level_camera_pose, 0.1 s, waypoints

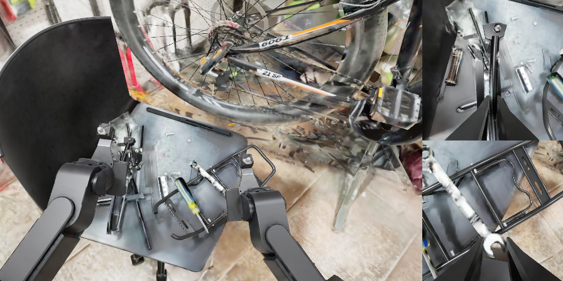R 102 763 319, -18 88 43, 98 11 18, 28. L -173 695 350, 16 84 52, 98 -9 -16, 9. Camera 826, 4 84 54, 100 -5 0
R526691330482588543598511518028 L457674337516584552598491484009

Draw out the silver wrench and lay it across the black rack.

R526690328480587546597512519000 L457674337516584552598491483000
